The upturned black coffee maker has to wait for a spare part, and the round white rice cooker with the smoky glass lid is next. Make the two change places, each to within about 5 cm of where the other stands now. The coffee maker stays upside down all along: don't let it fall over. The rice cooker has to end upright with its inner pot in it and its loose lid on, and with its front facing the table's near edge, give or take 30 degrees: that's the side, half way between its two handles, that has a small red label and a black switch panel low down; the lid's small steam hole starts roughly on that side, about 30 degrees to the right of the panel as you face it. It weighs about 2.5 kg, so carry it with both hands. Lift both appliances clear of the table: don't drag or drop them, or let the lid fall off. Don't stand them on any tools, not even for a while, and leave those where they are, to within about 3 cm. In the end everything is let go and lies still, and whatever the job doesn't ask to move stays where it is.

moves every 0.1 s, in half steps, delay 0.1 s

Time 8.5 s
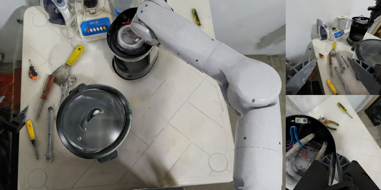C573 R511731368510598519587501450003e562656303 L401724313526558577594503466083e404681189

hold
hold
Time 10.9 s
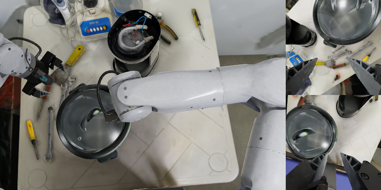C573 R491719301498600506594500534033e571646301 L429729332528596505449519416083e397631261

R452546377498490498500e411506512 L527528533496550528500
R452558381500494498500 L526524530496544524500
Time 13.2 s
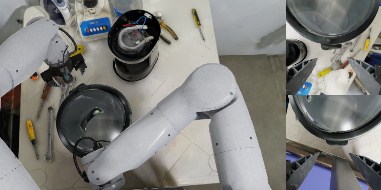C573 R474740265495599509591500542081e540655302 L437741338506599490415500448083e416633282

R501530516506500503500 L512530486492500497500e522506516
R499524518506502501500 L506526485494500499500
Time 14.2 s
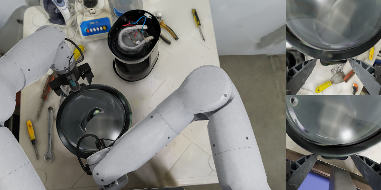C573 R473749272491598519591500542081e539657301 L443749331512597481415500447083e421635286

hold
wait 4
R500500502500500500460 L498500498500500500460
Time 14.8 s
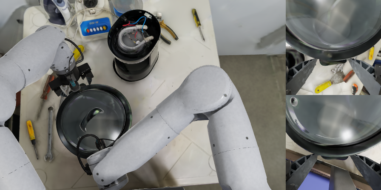C573 R473749272491598519591500542081e539657301 L443749331512597480415499447083e421636286

R500500500500500500460 L498500498500500500460
R500500500500500498460 L498498498500500498460
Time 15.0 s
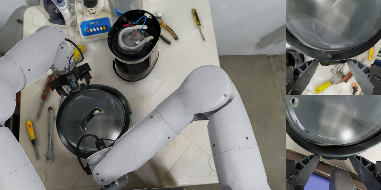C573 R473748272491598519591500542069e539657301 L443749331511597480415499447069e421636286

R500500502500502498460 L498498500502500498460
R500500502500502500460 L500500500502500500460
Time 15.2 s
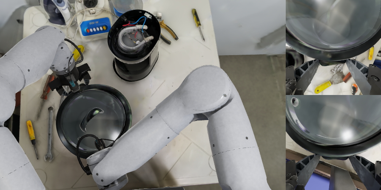C573 R473748272491598519591500542068e539657301 L442749331512597480415500447065e421635286

R502500502500500500460 L500500500500500500460
hold
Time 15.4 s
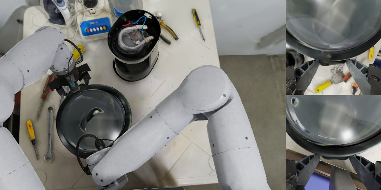C573 R473748272491598519591500542068e539657301 L442749331512597481415500447065e421635286

hold
hold
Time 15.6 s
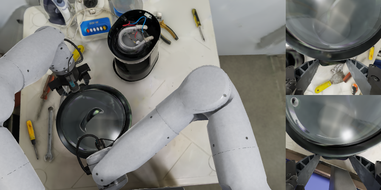C573 R473748272491598519591500542068e539657301 L442749331512597481415500447065e421635286

hold
R500496500 L500494500
R500492500 L500490500
R500480500 L500480500
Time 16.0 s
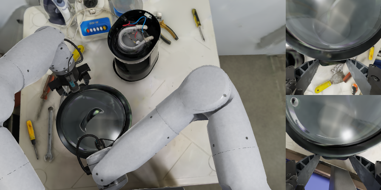C573 R473748272491598519591500542068e539657301 L443749331512597481415500447065e421635285

R497470504 L498472502
R495464505 L497466504
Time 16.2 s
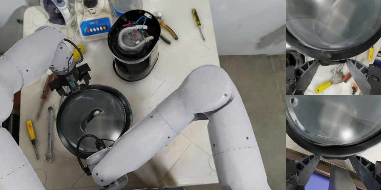C573 R473747272492598518591500542068e539656302 L443747330512597480415500447065e421634285

R495462505 L497462504
R495466503 L497466504e505474495
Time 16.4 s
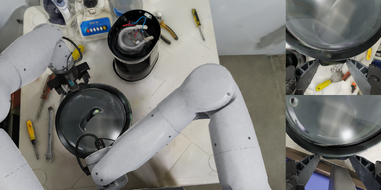C573 R473744272492598518591500542068e540655302 L443744330512597480415500447065e420632284

R495472503 L497474504e507478497
R495482503 L499486504
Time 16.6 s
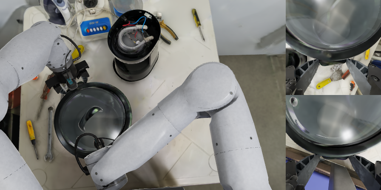C573 R473741272492598519591500542068e540653302 L443742330512597480415500447065e420630284

R497490506 L499492504
R497494504 L499494504
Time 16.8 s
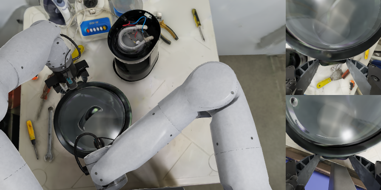C573 R473740272492598519591500542068e540653302 L443741330512597480415500447065e421629284

R495494503 L499494504
R495494503 L499496504
R495494503 L499496504
R495494503 L500496502
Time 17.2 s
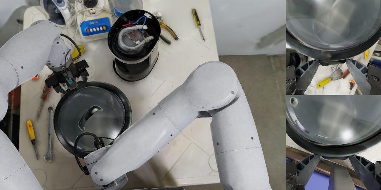C573 R473740272492598519591500542067e541653302 L442741331512597480415500447064e421629284

R496496501
hold
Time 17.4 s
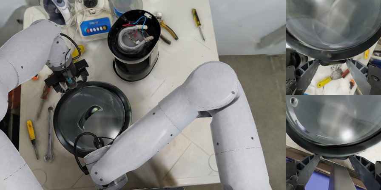C573 R473740272491598519591500542068e541653302 L442740331512597481415500447064e421629284

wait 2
R510500504500498500490 L504500499500496500490
R521500507500494500490 L508500499500492500490
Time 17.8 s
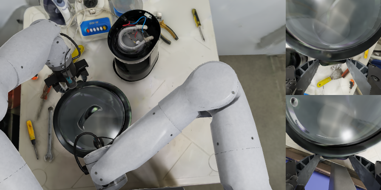C573 R473740272491598519591500542067e541652302 L442740331512597481415500447064e421629284

R540500514500486500490 L514500498500486498490
R552500518500482500490 L519500495500482498490
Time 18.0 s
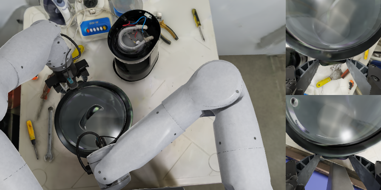C573 R475739273491598519590500544067e542652302 L443740331512597481416499446064e421628284

R569500523500478500490 L528498492500476498490
R579500527500474500490 L532498489500472500490
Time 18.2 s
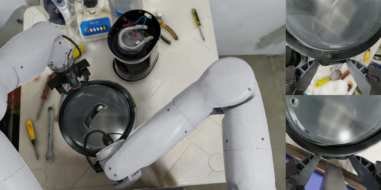C573 R480739274490598518587500549067e548650303 L444740330513597482420500440064e421628283

R590500532500472500490 L538498488500470498490
R591498537500470500490 L542496488500470498490
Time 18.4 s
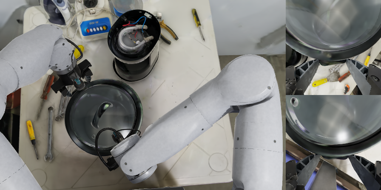C573 R490740278488598517580500560067e560646303 L447741329514598484428499431064e420627283

R593498539500472500490 L547496487501470496490
R593498541500472500490 L551496488501470496490
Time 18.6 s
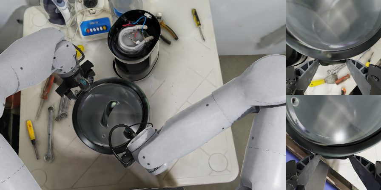C573 R499740281486598515572500569067e572642300 L451741327516598485436499423064e420626282

R593496541500474500490 L555496486501470496490
R594496543500474500490 L559494487501472496490
